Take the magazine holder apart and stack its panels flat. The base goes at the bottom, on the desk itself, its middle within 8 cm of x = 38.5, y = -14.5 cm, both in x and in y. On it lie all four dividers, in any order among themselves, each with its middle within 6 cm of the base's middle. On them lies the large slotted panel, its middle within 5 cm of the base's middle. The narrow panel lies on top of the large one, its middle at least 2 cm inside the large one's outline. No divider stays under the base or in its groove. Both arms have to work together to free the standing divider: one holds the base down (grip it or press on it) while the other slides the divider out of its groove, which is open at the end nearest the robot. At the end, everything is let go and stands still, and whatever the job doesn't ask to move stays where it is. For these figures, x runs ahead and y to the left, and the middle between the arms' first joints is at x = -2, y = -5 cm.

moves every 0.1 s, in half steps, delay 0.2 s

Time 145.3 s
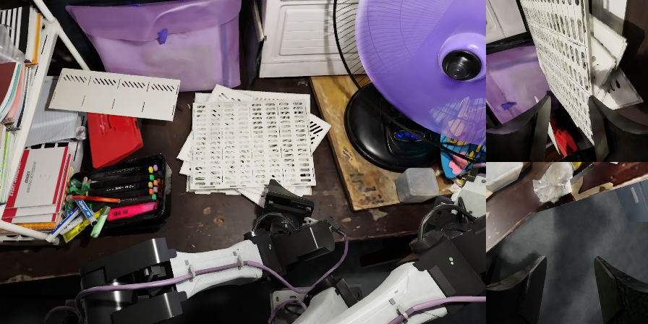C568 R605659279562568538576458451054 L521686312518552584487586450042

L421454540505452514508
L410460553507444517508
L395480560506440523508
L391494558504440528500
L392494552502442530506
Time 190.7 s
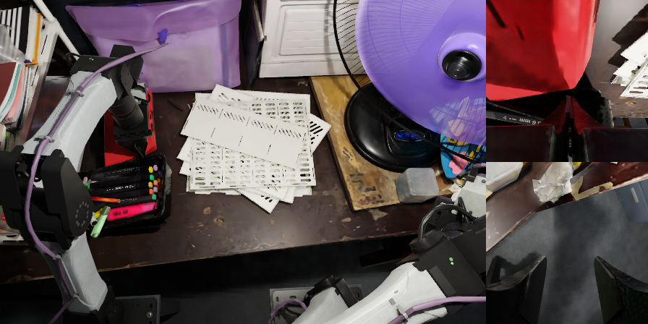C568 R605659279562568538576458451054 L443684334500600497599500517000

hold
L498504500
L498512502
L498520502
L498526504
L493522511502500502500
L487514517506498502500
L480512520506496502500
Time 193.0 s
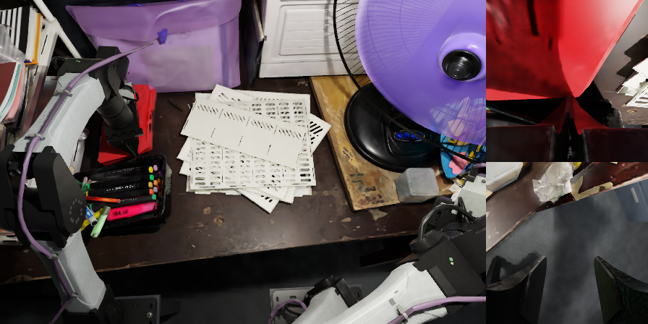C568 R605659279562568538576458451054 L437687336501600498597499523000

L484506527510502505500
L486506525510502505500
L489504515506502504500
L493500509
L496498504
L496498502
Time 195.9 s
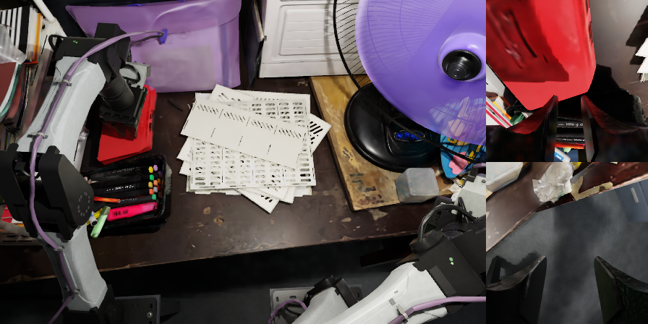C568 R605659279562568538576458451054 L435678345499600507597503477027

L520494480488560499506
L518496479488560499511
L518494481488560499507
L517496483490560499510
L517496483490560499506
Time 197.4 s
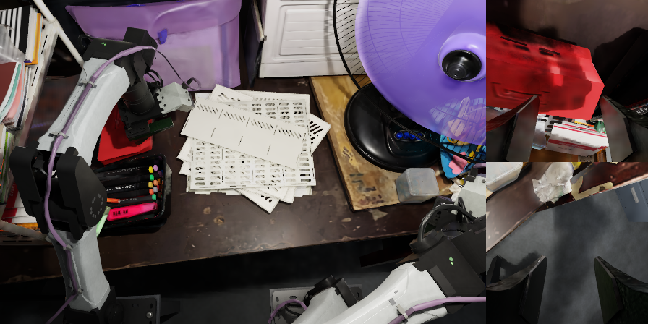C568 R605659279562568538576458451054 L440679348499600502530502405070

L519492485496560498508
L519486487498560498506
L519482489500560496509
L519480489500560496506
L517474489502544496500
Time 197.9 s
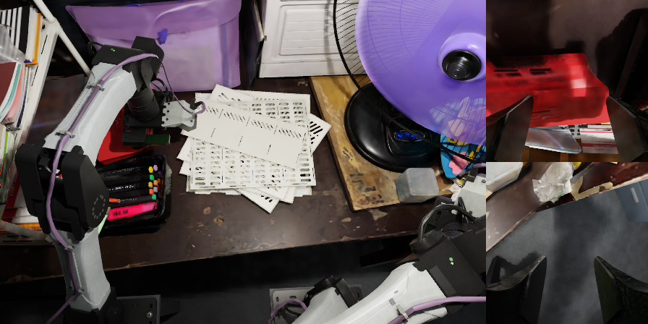C568 R605659279562568538576458451054 L441683347498600497497497400083

L515470487504528496500
L513468485504516496500
L511468483504510496500
L511468483504506496500
L511470483504504496500
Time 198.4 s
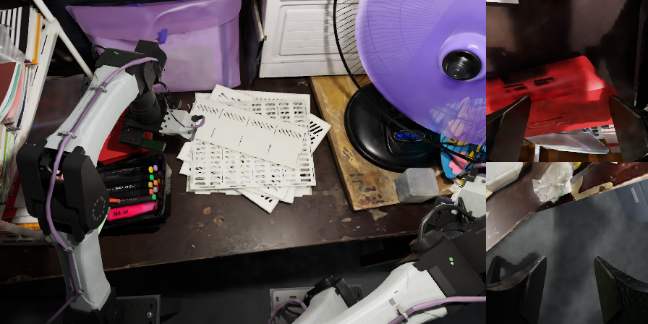C568 R605659279562568538576458451054 L442684348498600497477496403087

L509472485
L507480491
L503494492
L501506492
L501508492
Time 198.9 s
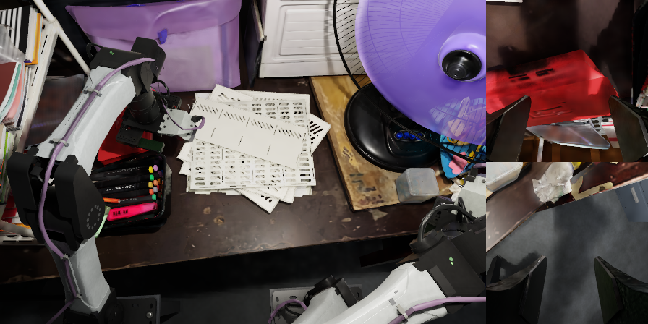C568 R605659279562568538576458451054 L443679347498600501474500403087

L500506494
hold
hold
L510502495492494499500
L521500492488490501500
L531500490484484503500
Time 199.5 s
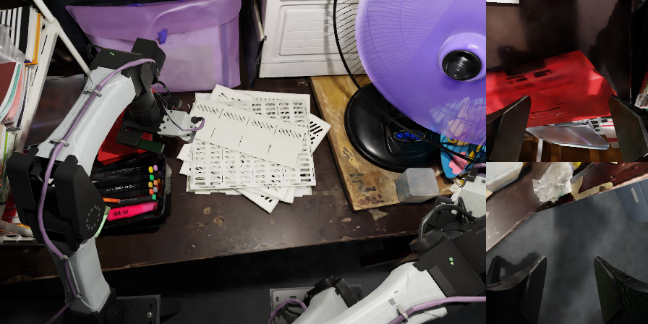C568 R605659279562568538576458451054 L443680346498600500474499403087

L535510489480480504500
L521522484478482504500
L508524481482486503500
L497530482486488501500
L497538488490490501500
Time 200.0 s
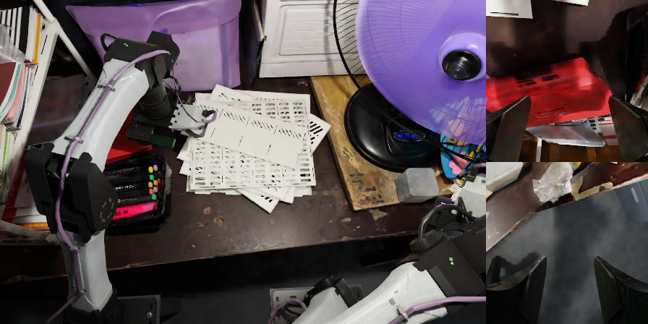C568 R605659279562568538576458451054 L449678346497600496478496403087

L499548490490492501500
L500554494492492499500
L502554506496492498500
L503556510500492498500
L499546516500492498500
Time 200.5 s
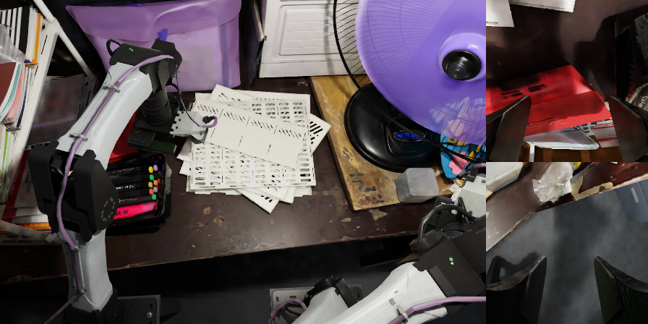C568 R605659279562568538576458451054 L448682343496599491479490403087

L492538519500494498500
L486528523500494498500
L480526524500494498500
L476526526498494498500
L478524530
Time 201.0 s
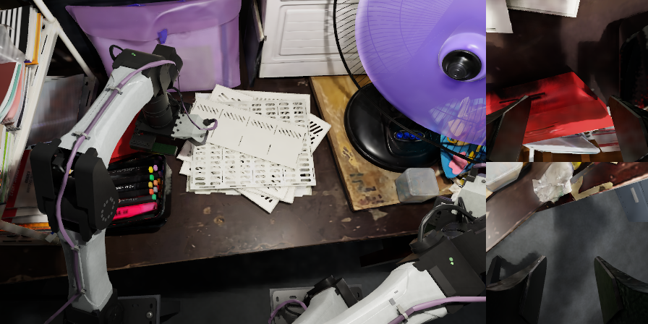C568 R605659279562568538576458451054 L448685343496600491480490403087

L480522530
L480522524
L482522519
L482522519
L481522517
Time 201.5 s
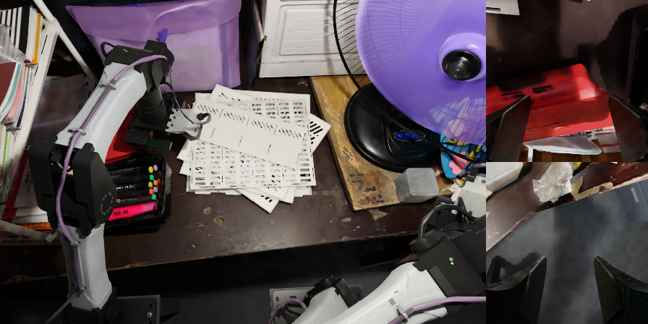C568 R605659279562568538576458451054 L444685347496600492482492402087

L481522515
L483522509494498500500
L486524505492498499500
L488524501492498501500
L488524501492498501500
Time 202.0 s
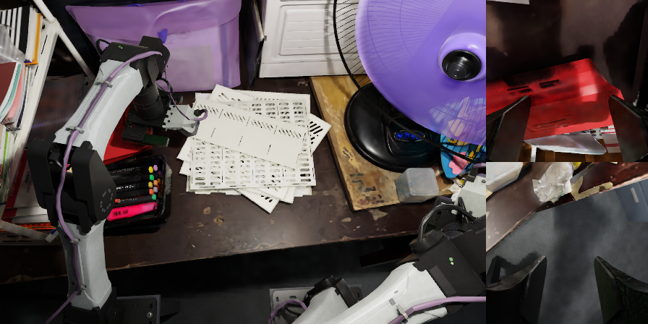C568 R605659279562568538576458451054 L443685349497600494481494402087

L488524501492498501500
L488524501492498501500
L488524499492496501500
L488520495492496501500
L489514493494496502500
L491508491494496502500
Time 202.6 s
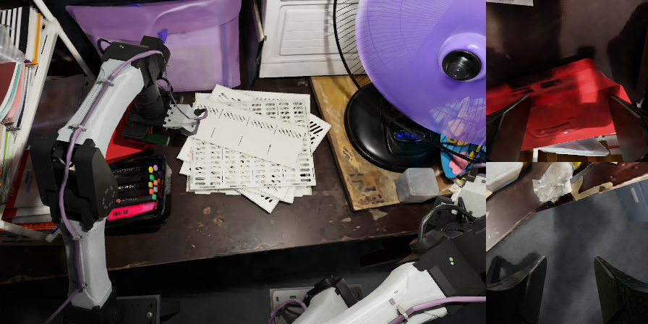C568 R605659279562568538576458451054 L442687351498600493481493402087

L493502493
L496502494
L498500494
L498498496
L498498496
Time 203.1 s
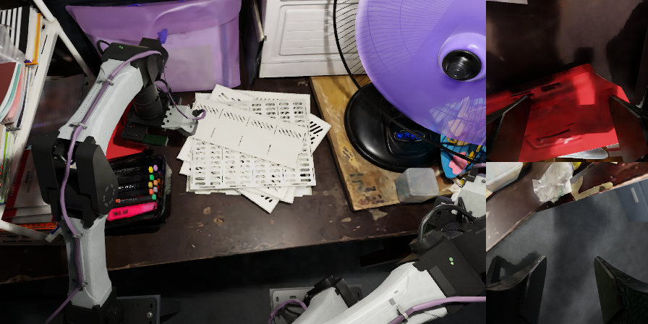C568 R605659279562568538576458451054 L441688350498600491482491402087

hold
hold
hold
hold
L500490500
L500482500
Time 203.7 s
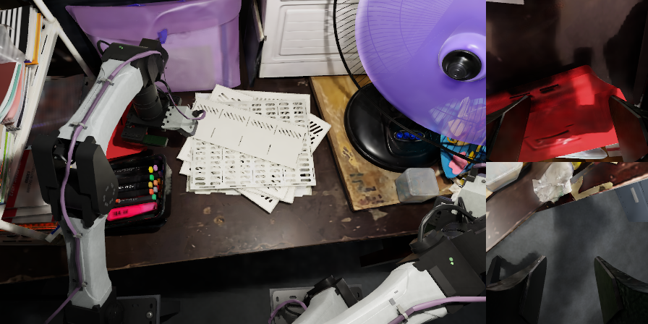C568 R605659279562568538576458451054 L441688350497599490482489402087

L502474502
L502470504
L506468506
L507466507504504498500
L512466495506504498500
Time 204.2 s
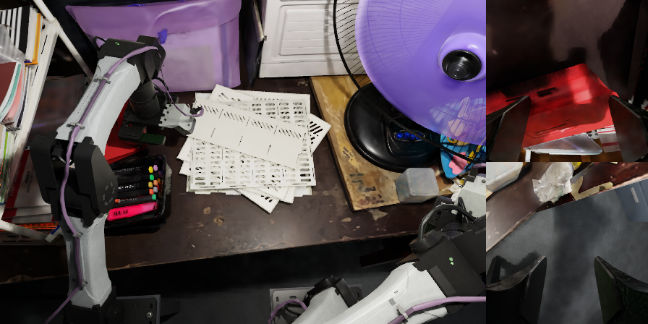C568 R605659279562568538576458451054 L440686349497599488484488402087

L515468483504504498500
L515474485504504498500
L515468491508504499500
L516464499512504497500
L514464501512506497500
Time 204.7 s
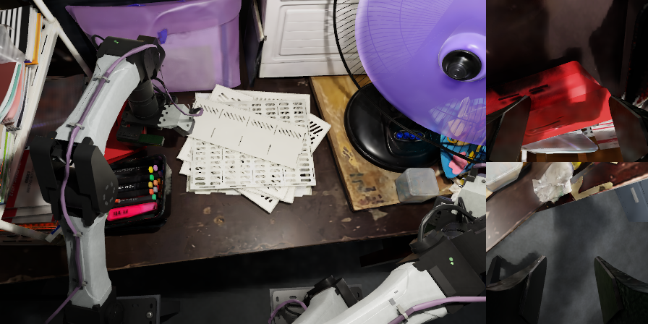C568 R605659279562568538576458451054 L440684347496599485485484402087

L516462505514506497500
L516460505514506497500
L513462507514506497500
L511474509510504497500
L507492509506504498500
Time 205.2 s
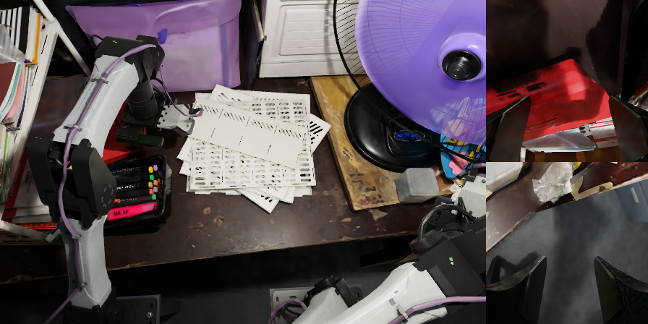C568 R605659279562568538576458451054 L440682346497599486485486402087

L503504508
L501508508
L501508508
L502506506
L502506506
L502506504
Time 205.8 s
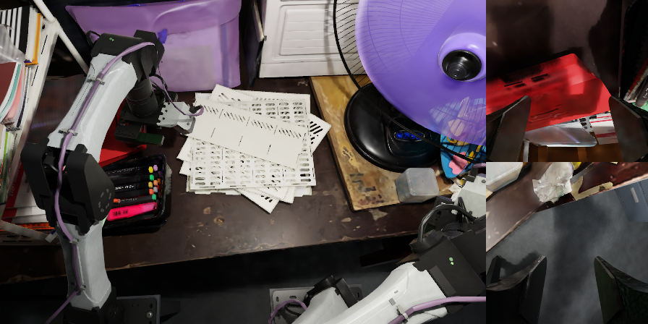C568 R605659279562568538576458451054 L441679346497599490484489402087

L502506502
L500506502
L500506500
L500506500
L500506500
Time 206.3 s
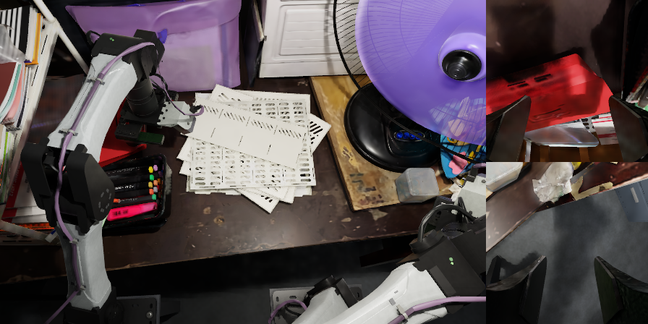C568 R605659279562568538576458451054 L441679347497600491483490402087

L500506498
L500506498
L500506498
L500504498
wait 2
L494502498506486498500
L488498495514472497500
L482492495522460496500
L482464505535452495500
L479444514543446493500
L474444518545442492500
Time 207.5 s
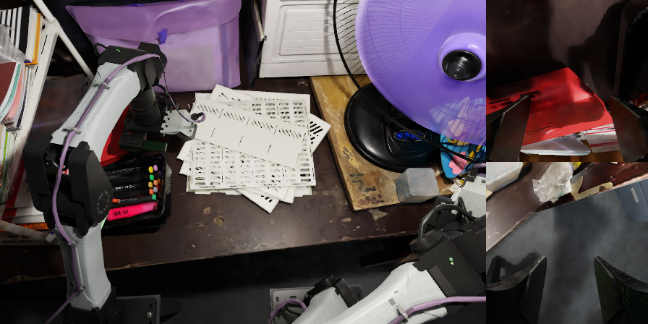C568 R605659279562568538576458451054 L441685344497599487488487402087

L475454514541442493500
L475460512539442493500
L477466514537448493500
L479468516537452493500
L482472519531464494500
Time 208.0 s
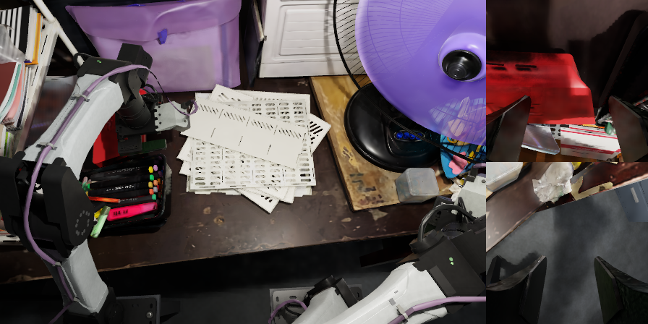C568 R605659279562568538576458451054 L437682342500600505518505402087

L484476521526474496500
L486480519522482498500
L487482517518486499500
L487474517518488499500
L488468519518488499500
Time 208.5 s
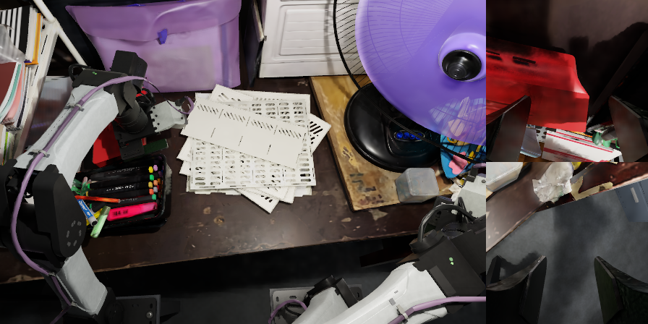C568 R605659279562568538576458451054 L436685342500599511531511406087

L489466515516488499500
L489466513516490499500
L489466511516490499500
L489466511514490499500
L489466511514492499500
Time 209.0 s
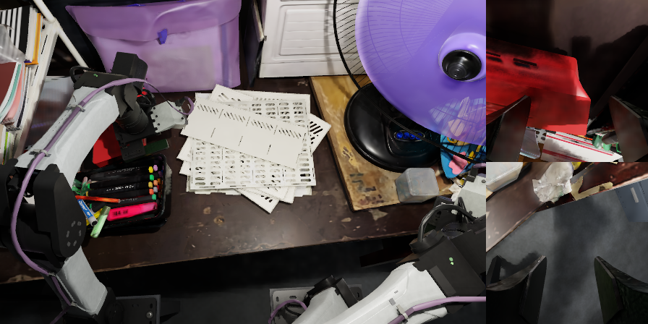C568 R605659279562568538576458451054 L436686342500599513532512406087

L493476509510494499500
L497488508506496498500
L500498506
hold
hold
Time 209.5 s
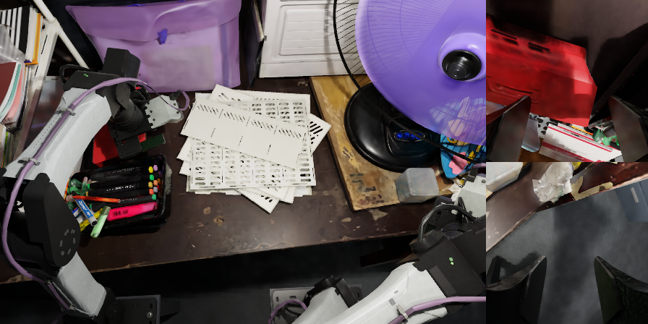C568 R605659279562568538576458451054 L434681343500598519536518409087

hold
L500508504
L497514508
L497522510
L497528510
L497534508
L498540506494504500500
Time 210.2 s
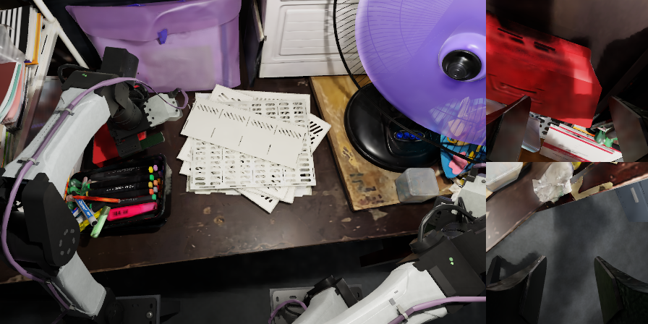C568 R605659279562568538576458451054 L434681345500598521537520409087

L498546504492504501500
L498552504490504501500
L496550506488506501500
L493544507490506501500
L493536513490508501500
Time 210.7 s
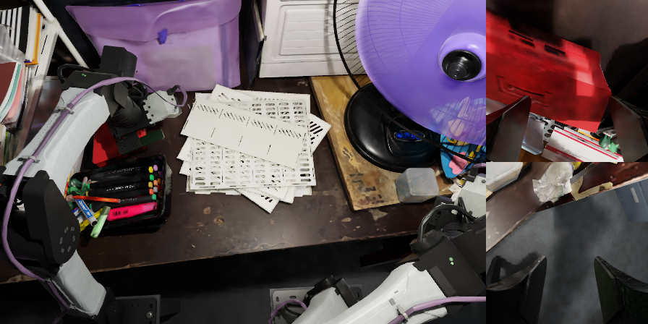C568 R605659279562568538576458451054 L433682347500597524538522410087

L492528519492512501500
L494526524494512502500
L495526518492514501500
L497528512492512501500
L497528512490512501500
